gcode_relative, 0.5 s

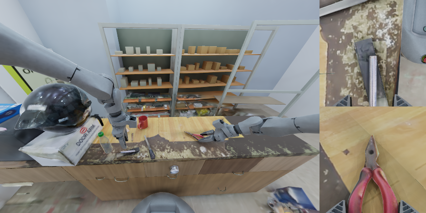R 527 -306 35, 36 57 -74, 84 -54 0, 59. L 420 244 117, 0 0 -100, -99 -10 0, 46. Base. Camera 48 27 636, 84 -1 -54, -1 -100 0

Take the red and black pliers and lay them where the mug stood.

T1 G91 G1 X-17.8 Y84.9 Z67.8 A0.5 B-0.2 C5.7 S18.4
T2 G91 G1 X0.0 Y0.0 Z0.0 A0.0 B0.0 C0.0 S47.5
